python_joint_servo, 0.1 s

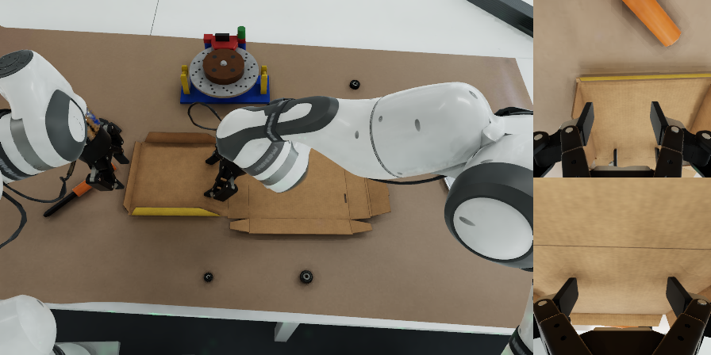R joints 23 32 26 -112 60 161 74, 439 140 9, -3 64 -77, -100 -7 -2, 87. L joints 31 -23 -44 -152 -36 134 -73, 402 322 80, 3 -18 -98, 100 2 3, 61. Camera -9 7 837, 49 -1 -87, 4 -100 4
right.servo_j([0.397, 0.559, 0.462, -1.961, 1.042, 2.816, 1.295])
right.gripper.move(0.087)
left.servo_j([0.542, -0.403, -0.762, -2.659, -0.630, 2.331, -1.282])
left.gripper.move(0.061)

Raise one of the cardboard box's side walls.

right.servo_j([0.414, 0.442, 0.420, -2.010, 0.959, 2.744, 1.403])
left.servo_j([0.553, -0.279, -0.802, -2.529, -0.639, 2.311, -1.352])
left.gripper.move(0.088)
